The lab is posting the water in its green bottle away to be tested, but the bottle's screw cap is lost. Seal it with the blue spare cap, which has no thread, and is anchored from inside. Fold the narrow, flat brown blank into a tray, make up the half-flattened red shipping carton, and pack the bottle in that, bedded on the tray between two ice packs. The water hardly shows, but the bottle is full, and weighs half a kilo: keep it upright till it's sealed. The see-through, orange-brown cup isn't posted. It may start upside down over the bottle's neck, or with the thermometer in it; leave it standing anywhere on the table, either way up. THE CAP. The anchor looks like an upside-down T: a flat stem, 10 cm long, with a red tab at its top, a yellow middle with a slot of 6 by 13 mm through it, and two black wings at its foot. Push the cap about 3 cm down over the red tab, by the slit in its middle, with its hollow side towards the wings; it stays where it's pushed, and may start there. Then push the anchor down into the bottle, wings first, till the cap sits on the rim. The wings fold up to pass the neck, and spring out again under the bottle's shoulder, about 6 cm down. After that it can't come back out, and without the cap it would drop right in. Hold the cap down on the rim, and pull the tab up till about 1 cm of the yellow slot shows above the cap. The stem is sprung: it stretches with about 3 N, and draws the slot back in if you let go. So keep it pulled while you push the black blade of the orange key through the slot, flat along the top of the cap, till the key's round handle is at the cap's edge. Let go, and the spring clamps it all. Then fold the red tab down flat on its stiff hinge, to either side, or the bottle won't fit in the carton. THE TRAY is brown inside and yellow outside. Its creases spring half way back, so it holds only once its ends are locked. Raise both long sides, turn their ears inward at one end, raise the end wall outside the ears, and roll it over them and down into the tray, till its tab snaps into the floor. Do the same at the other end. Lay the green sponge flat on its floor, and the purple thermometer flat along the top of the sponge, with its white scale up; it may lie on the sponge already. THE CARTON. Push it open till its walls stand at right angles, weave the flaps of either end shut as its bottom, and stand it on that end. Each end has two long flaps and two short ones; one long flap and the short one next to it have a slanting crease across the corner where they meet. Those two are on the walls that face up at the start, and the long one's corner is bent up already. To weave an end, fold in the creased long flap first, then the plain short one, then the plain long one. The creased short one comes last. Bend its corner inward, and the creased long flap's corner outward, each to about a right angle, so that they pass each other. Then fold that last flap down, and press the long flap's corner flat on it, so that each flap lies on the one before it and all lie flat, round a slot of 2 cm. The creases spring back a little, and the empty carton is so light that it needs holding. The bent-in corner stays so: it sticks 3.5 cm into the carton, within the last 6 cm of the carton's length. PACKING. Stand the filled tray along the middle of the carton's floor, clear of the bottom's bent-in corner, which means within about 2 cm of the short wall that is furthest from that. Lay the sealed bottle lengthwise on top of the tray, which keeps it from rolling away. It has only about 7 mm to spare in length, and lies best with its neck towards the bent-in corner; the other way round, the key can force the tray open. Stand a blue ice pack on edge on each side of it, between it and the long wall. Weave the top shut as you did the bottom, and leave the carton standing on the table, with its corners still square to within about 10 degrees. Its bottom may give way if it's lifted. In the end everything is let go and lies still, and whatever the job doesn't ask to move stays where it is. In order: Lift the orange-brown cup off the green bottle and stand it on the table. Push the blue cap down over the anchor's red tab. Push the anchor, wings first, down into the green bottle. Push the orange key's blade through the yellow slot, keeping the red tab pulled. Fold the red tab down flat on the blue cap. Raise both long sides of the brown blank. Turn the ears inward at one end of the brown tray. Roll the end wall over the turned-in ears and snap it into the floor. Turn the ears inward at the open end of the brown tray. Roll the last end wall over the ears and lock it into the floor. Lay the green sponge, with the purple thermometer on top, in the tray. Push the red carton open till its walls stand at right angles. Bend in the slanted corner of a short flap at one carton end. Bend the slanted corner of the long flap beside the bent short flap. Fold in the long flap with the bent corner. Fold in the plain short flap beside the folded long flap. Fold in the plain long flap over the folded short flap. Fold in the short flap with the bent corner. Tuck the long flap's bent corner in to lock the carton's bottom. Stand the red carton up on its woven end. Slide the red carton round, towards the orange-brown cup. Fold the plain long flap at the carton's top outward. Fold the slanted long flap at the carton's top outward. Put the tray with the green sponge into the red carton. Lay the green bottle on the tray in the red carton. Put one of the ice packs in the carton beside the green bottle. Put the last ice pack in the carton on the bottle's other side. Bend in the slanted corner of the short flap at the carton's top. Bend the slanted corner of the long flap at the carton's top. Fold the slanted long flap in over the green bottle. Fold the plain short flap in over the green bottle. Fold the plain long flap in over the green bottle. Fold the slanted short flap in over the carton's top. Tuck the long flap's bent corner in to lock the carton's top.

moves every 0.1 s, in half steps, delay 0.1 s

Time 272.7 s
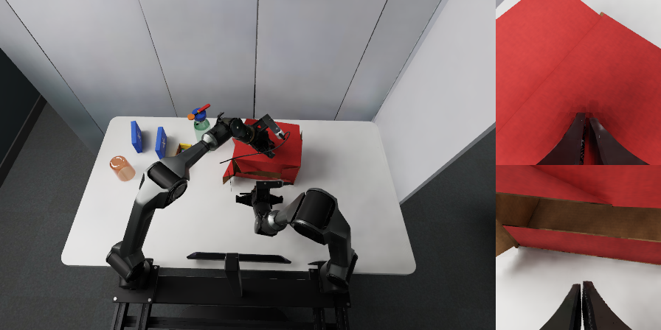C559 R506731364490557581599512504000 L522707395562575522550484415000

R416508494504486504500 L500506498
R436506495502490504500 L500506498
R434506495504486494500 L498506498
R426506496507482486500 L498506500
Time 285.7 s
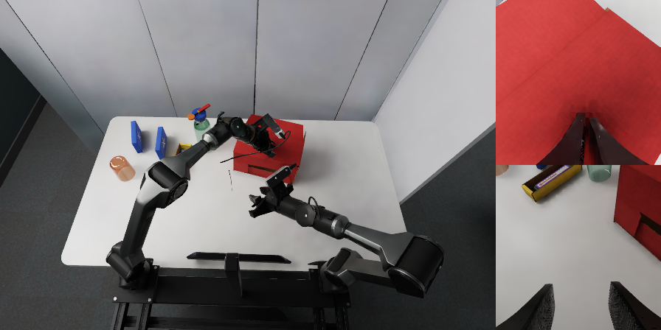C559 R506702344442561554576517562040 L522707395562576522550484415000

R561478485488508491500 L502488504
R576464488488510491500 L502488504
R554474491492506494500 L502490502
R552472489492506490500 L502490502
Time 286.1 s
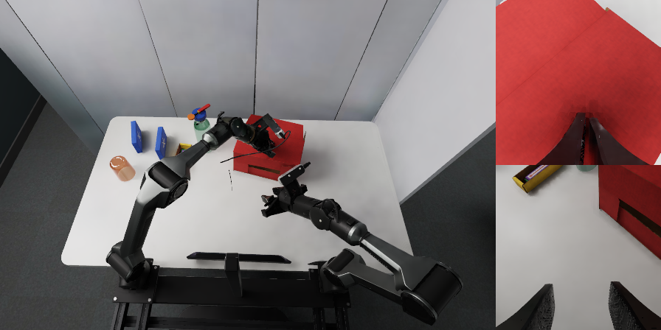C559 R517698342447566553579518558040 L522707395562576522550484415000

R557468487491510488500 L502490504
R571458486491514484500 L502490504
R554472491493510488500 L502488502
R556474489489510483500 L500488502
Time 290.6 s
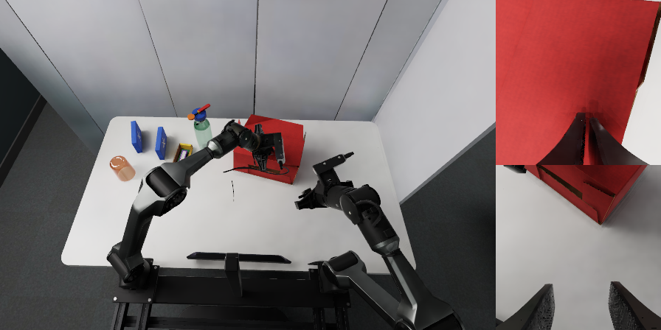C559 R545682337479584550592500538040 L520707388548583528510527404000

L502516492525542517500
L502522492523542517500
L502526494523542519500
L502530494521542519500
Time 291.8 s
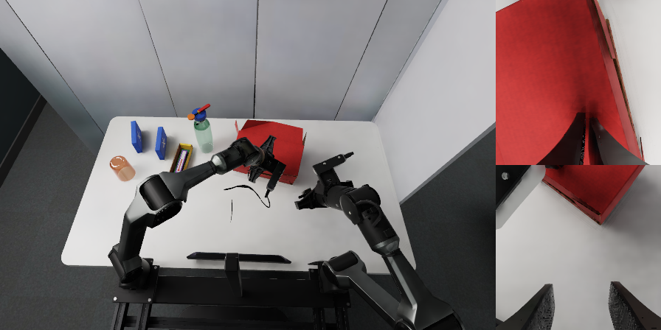C559 R545682337479584550592500538040 L518707376534585539458552425000

L475566435522510539500
L475570447526510539500
L472574457528510539500
L470576467530510539500
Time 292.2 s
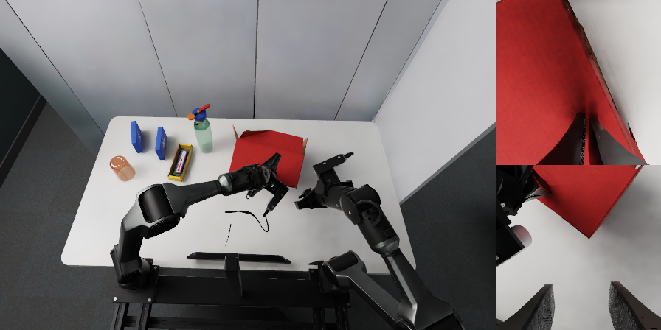C559 R545682337479584550592500538040 L517711366523583550444554437000

L473570477534512534500
L485548481535516526500
L497534480529516519500
L501536480521516515500
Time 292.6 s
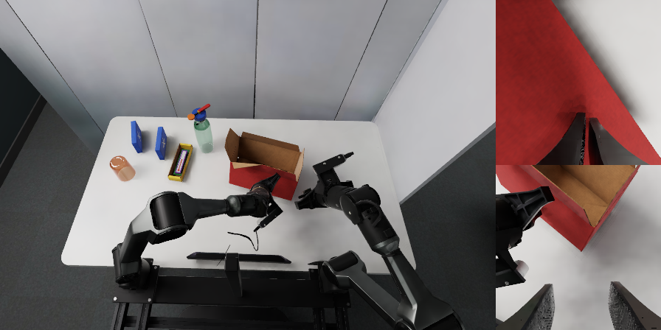C559 R545682337479584550592500538040 L512724361510577563429550450000

L499538480519518515500
L499540480521520515500
L494526456515522513500
L489514432509524512500
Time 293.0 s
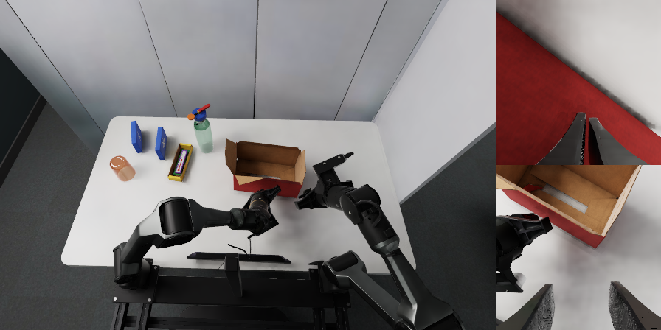C559 R545682337479584550592500538040 L511731358509571570420547463000

L471488429500514504500
L455464438494502496500
L447450449492494490500
L438450457489486487500
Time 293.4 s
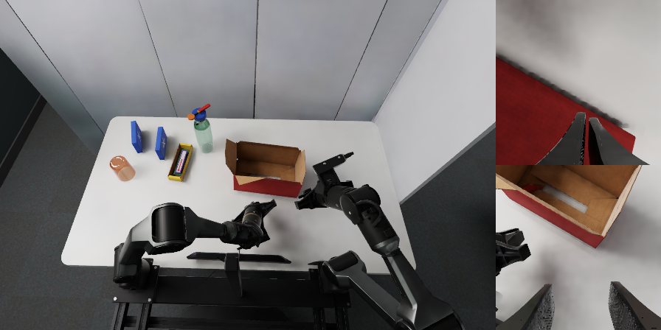C559 R545682337479584550592500538040 L505731348511571569415543469000

L428456461487480487500
L424458464485476485500
L445468475489482489500
L445468475489480485500
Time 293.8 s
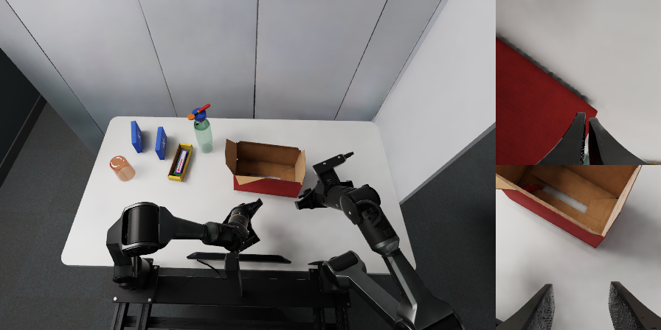C559 R545682337479584550592500538040 L494725342508575566422546458000

L439464473487478483500
L437462473487478481500
L443460479487472477500
L447458485485468473500
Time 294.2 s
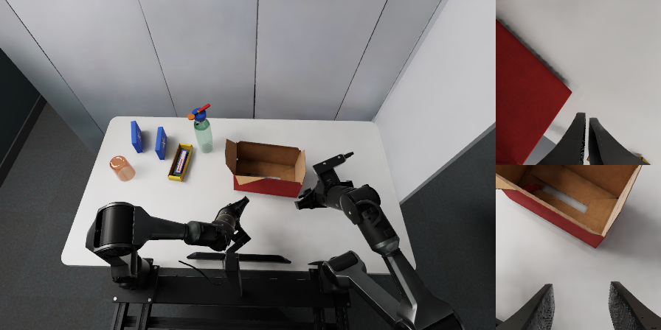C559 R545682337479584550592500538040 L485720339507578562431549447000

L454456492485464471500
L458456498484462469500
L464458502484460469500
L468460504484460469500
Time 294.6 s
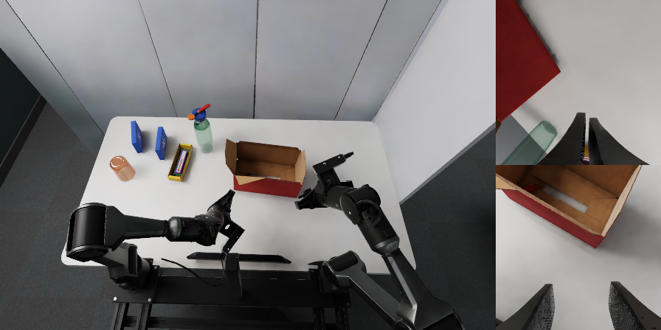C559 R545682337479584550592500538040 L478713338508581558451553431000

L472458503484462467500
L476456503484462467500
L478454505486462465500
L480452505486462465500
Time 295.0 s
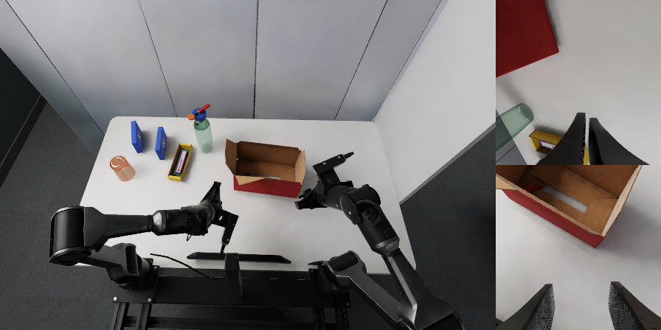C559 R545682337479584550592500538040 L472708339508585553475553419000

L480450507486462463500
L482448507486464463500
L482448505488464463500
L482448505488464463500
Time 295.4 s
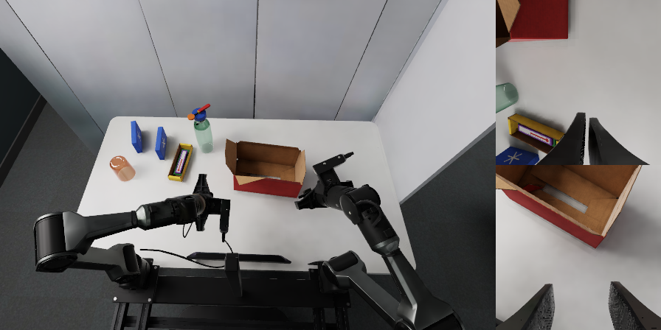C559 R545682337479584550592500538040 L467702340512587548502548412000

L482450505488462463500
L484448507488464461500
L484448507490464460500
L482446507490464460500
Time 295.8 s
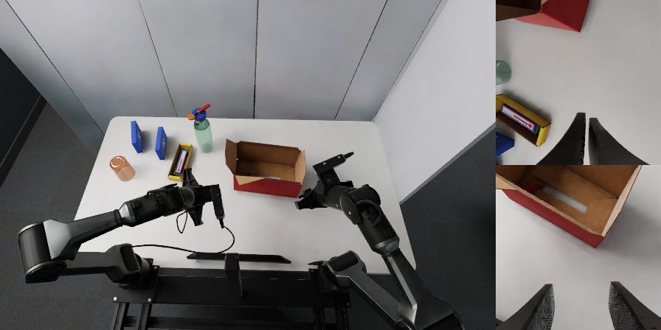C559 R545682337479584550592500538040 L463696341516588545528540413000

L482446507490464462500
L482444507490464462500
L482444507492464460500
L482444507494464460500
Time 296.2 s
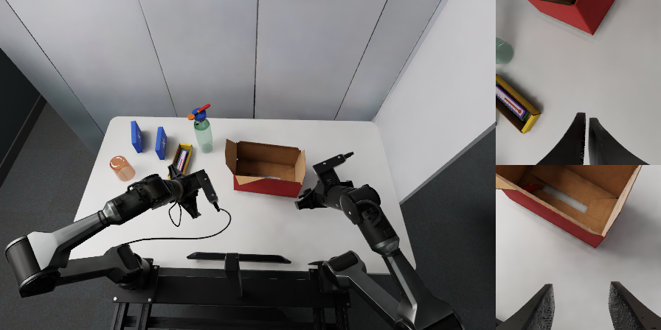C559 R545682337479584550592500538040 L459690343522587544552527419000

L482444507494464460500
L482442507494464460500
L482440507494464460500
L482440507494464460500
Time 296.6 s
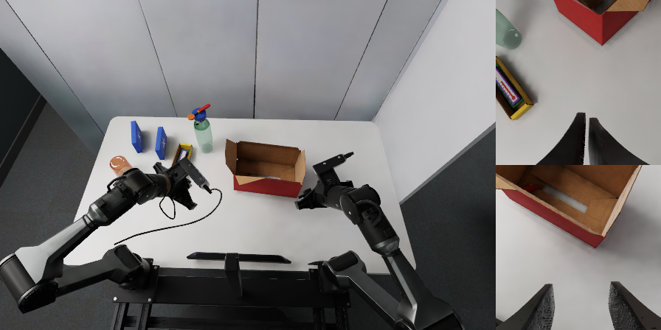C559 R545682337479584550592500538040 L454684344528585544572512431000

L490454504499476472500
L498468502501488482500
L504478500506496490500
L504480500506500492500
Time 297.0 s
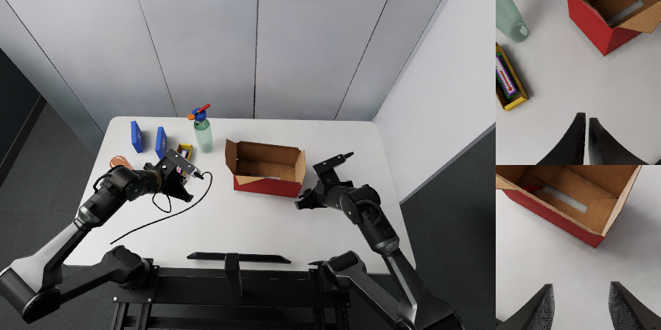C559 R545682337479584550592500538040 L452680345532583545581501441000

L506480500506500492500
L506480502506502494500
L506480502506500494500
L504480502506500494500
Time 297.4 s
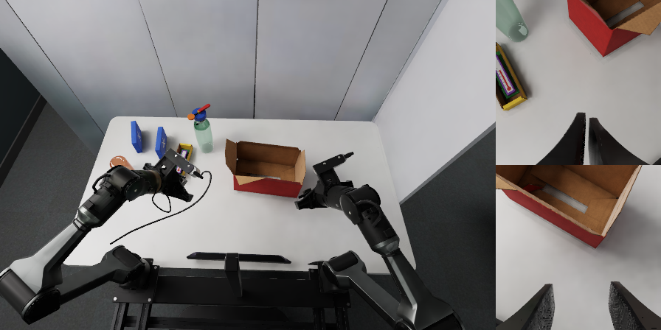C559 R545682337479584550592500538040 L452679344532583545581500442000

L504480502506502494500
L504480502508502494500
L506480502508502494500
L506480502508502494500
L506482502506500494500
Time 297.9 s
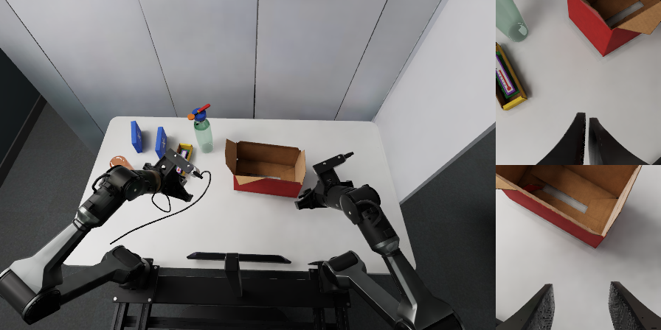C559 R545682337479584550592500538040 L452679344532583545581500442000

R501496530496510498500 L506482502506500494500
R503494560492520498500 L506480502508502494500
R506494576492526498500 L506480502508500494500
R508494584494530500500 L506482502506500494500
R508490590496530500500 L506482502506500494500
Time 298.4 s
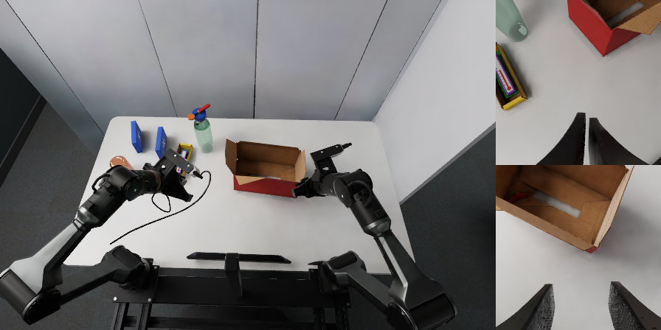C559 R545681345484587547595501530040 L452679344532583545581500442000

R508488592498532500500 L504480502508502496500
R509494594500532500500 L504480502508502496500
R510500592500532502500 L504482502508500494500
R510502586500528502500 L504482502508500494500
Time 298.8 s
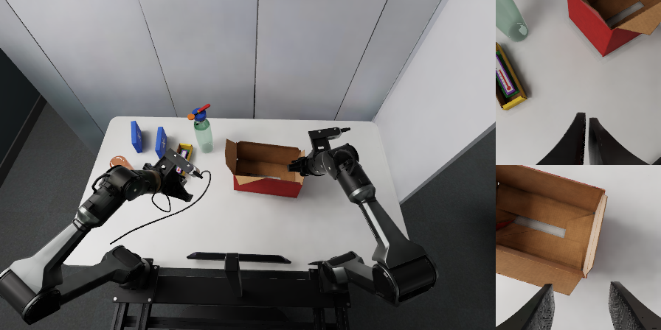C559 R545681360492589545599502514040 L452679344532583545581500442000

R507502560502520500500 L504482502506500496500
R506514542498516498500 L504482504506500496500
R505524530496514498500 L506482502506502496500
R505528526494512496500 L506482502508502496500
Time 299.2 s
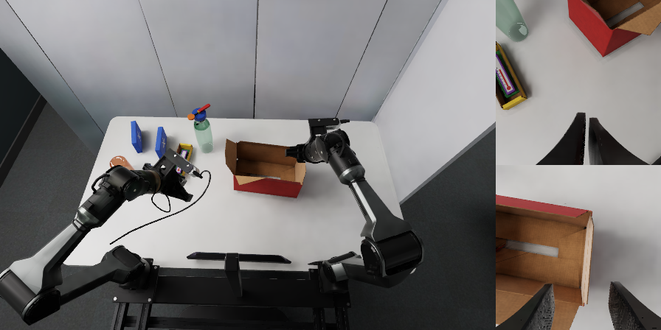C559 R546684369497590544600503502040 L452679344532583545582500442000

R505526522496510496500 L506482504508502496500
R505518518498508496500 L506482504508502496500
R505514516500506498500 L506482502506502494500
R503510514500506498500 L506482504506502494500
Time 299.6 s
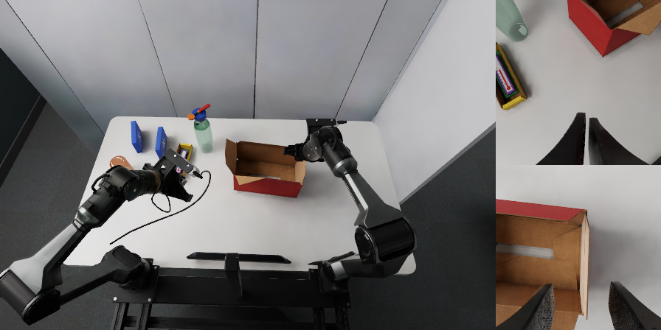C559 R546689372500592539600501497040 L452679344532583545581500442000

R503510514 L504482504508502496500
R503510514500506498500 L506482502508502496500
R503510514 L506482502506500496500
R502506510 L504482504506500496500
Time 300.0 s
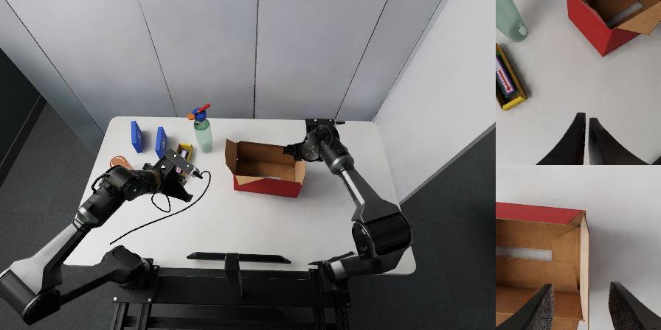C559 R546691373501593538600501495040 L452679344533583545581500442000

R504500508 L506482504506500494500
R504496506 L506482504508502496500
R504498504 L504482504508502496500
R504498504 L504482504508502496500
R504498504 L504482504508502496500
R504498504 L504482504508502496500
R504498504 L504482504508502496500
R504498504 L504482504508502496500
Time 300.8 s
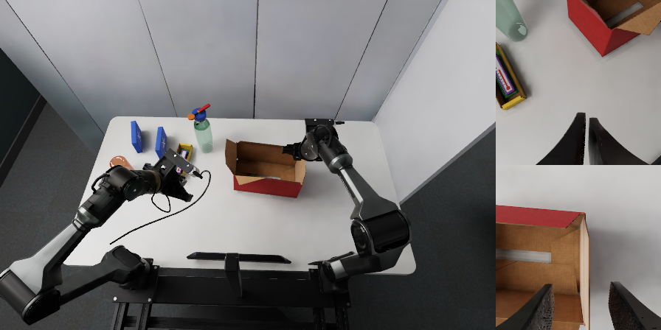C559 R546692374502593538600500494040 L452679344532583545581500442000

L506482504508502496500
L506482504508502496500
L504484504506500496500
L504484504506500496500
R502514500486500505500 L504484504508500496500
R504530502474500509500 L504484504508500496500
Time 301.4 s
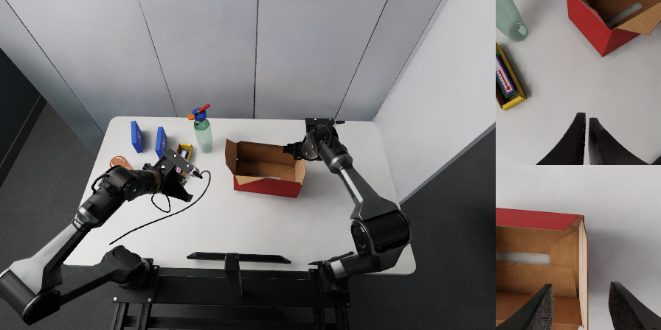C559 R547692375502592538600500494040 L452679344533583545581500442000

R502542500469500512500 L504484504506500496500
R496544494469498514500 L504484504506502496500
R494536492475498511500 L504484504506502496500
R494524492482498509500 L504484504506502496500
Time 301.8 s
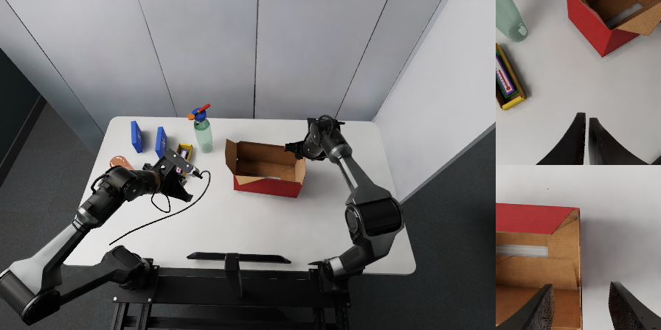C559 R548698376498597525600504492040 L452679344533583545581500442000

R494518492488498507500 L506484504506500496500
R492516492492498504500 L506484504506500496500
R492516492494498504500 L504486504506500496500
R494518492 L504486504506500496500
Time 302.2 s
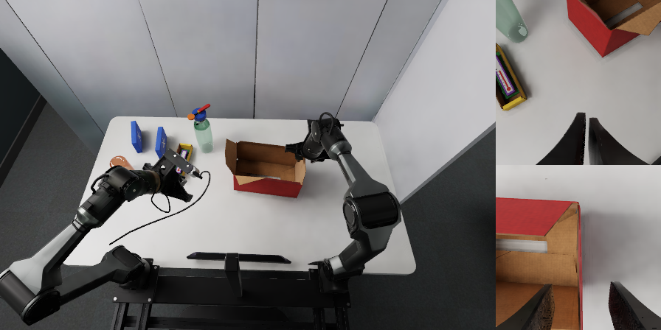C559 R548701376496598520599505491040 L452679344533583545581500442000

R494522494 L504486504506500496500
R494520494 L504486504506500496500
R494514494 L504486504506500496500
R494508494 L504486504506500496500
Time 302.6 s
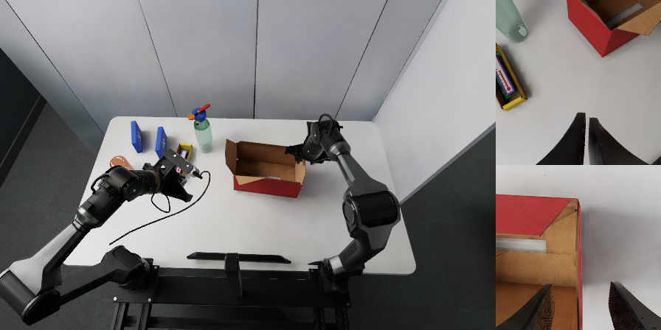C559 R548703376496598519599506492040 L452679344533583545581500442000

R492504494 L504486504506500496500
R494504494 L504488504
R494504496 L504492502
R496504496 L502496500
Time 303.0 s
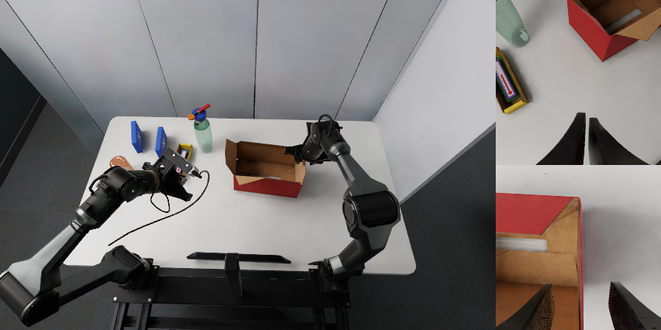C559 R548704376496598519599506492040 L452677345534581547581500442000

R496504496
R496504496
R496502496
R496502496
R496504496
R496502496
R496504496
R496502496
R496502496498498500460
R496502496498498500460
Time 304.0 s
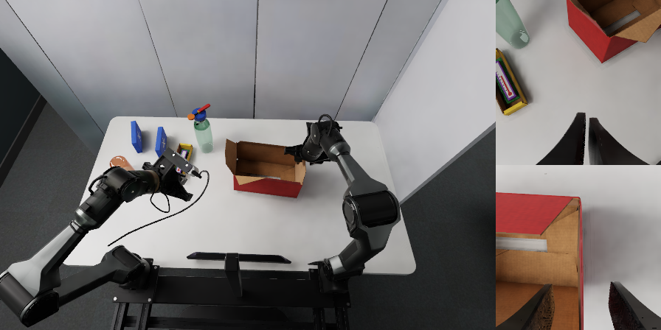C559 R548704376496598519599506492032 L452677345534581547581500442000

R496502496498498502475
R494502496498500502495
R496502496
R496502496
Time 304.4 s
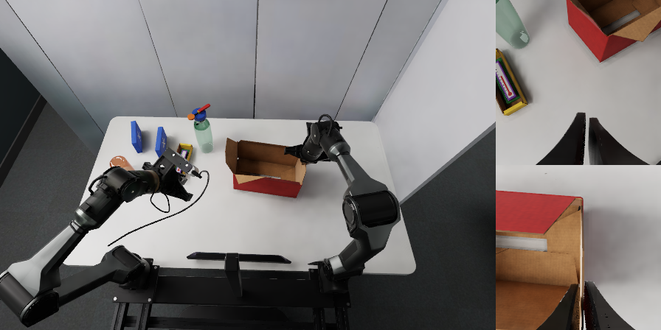C559 R548704376496598519599506492003 L452677345534581547581500442000

R496502496
R496502496
R496502496
R496502496
R496502496
R496502496
R496502496
R496502496
R498502498
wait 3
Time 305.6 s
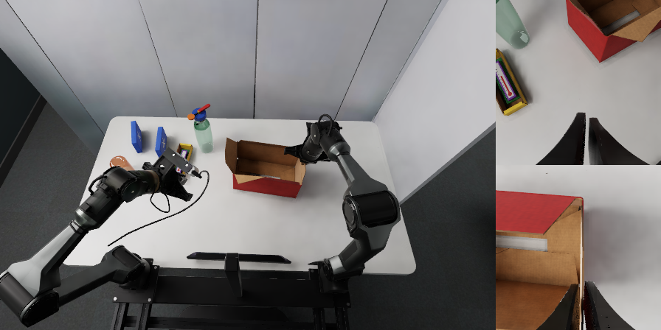C559 R548704376495598519599507492003 L452677345534581547581500442000

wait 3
R489494483500502506498
R480488469503504512498
R467488448503510522498
R461488434505514528498
R453490430507516530498
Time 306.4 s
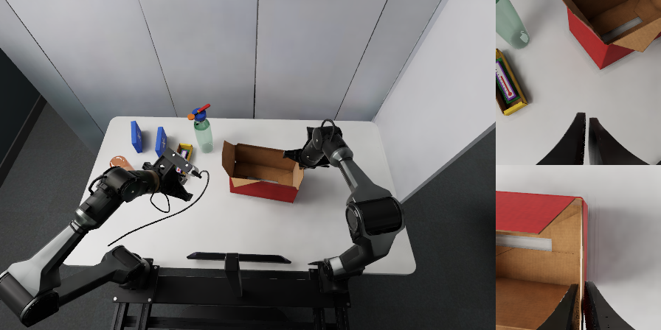C559 R545704369488598518598514488003 L452677345534581547581500442000

R449490430509518530498
R449490432509518528498
R449490434509516528498
R449490436509516524498
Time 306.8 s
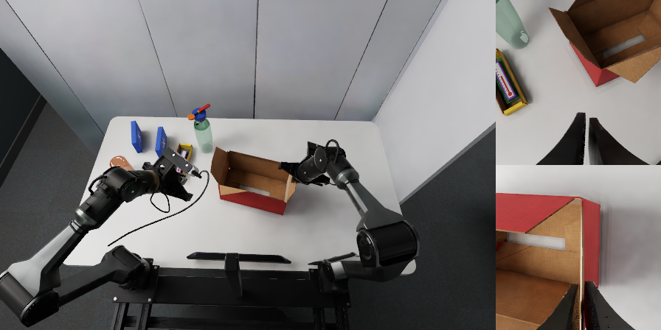C559 R537704357475594522593530479003 L452677345534581547581500442000

R449488438511516521498
R449488438509516518498
R449488440509518516498
R451488442509516514498
